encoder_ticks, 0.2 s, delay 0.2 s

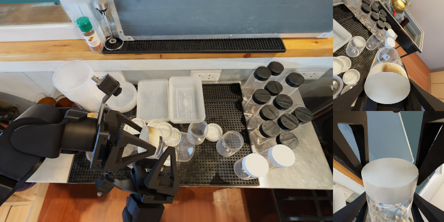R joints -15 1 23 -92 71 -29 34, 503 -144 243, 83 -31 46, -56 -45 70, 58. L joints 62 -10 -53 79 92 6 -62, 506 -110 267, 4 -86 -50, -69 -38 61, 60. Camera 416 -168 576, 45 5 -89, 3 -100 -4
1879,2058,2309,1001,2856,1718,2432,58,2753,1930,1446,2948,3097,2118,1345,60

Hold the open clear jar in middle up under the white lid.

1879,2058,2313,1000,2856,1717,2430,42,2797,1919,1389,2855,2918,1698,1429,46
